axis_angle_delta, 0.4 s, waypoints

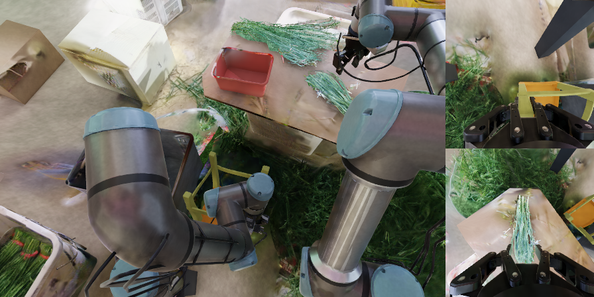R 700 -317 158, 0 0 -100, -47 88 0, 61. L 213 37 -91, -11 16 -98, 29 95 12, 31. Camera -2 3 935, 44 12 -89, 5 -99 -11

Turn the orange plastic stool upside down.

right position: 0.0 0.0 0.0; gripper: 6.0
left position: -6.4 1.8 -4.0; rotation: 0.29 0.91 0.30 7.4; gripper: 0.0
